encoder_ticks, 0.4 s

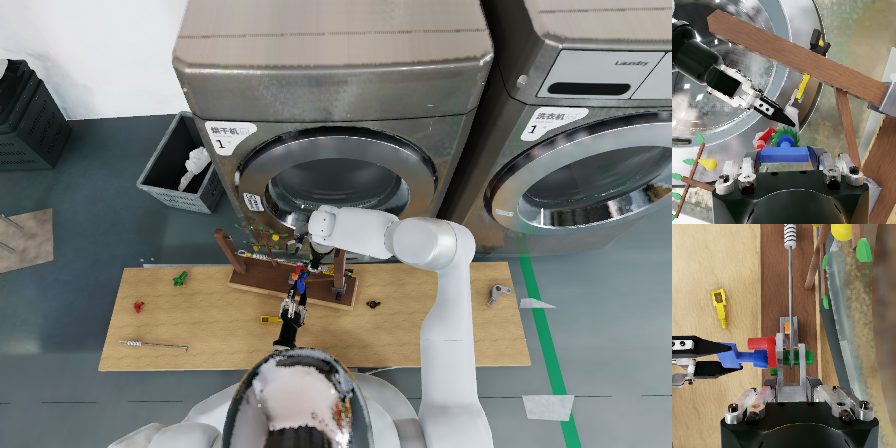R joints 48 88 -112 74 96 -34 -26, 516 42 317, 2 19 -98, 97 -23 -3, 30. L joints 61 -52 29 -97 26 24 -45, 450 84 313, 97 -22 -1, -10 -41 -91, 53. Camera 41 -41 1491, 47 1 -88, -3 -100 -2
2589,3046,768,2895,3138,1658,1757,30,2745,1456,2382,940,2342,2322,1531,53

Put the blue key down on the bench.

2589,3046,768,2895,3138,1658,1757,0,2753,1455,2371,937,2314,2286,1528,12
